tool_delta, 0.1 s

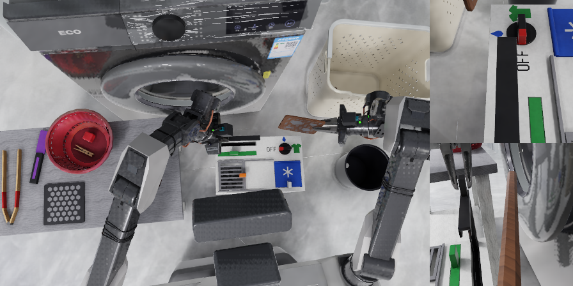R 310 974 222, -88 46 9, 14 8 99, 6. L 31 987 190, 51 86 3, 3 2 -100, 9. Camera 1400, 0 99 17, 100 0 0

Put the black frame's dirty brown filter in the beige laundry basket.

R515537472480494513494 L471502548500499500491
